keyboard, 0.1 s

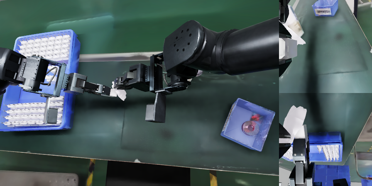R -166 509 187, -87 49 5, -48 -87 2, 9. L -230 541 178, 67 74 -5, -72 67 19, 36. Camera 715, -19 94 29, 98 19 0

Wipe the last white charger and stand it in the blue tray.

R> a1 f1 s2 x9 L> i7 e8 x36
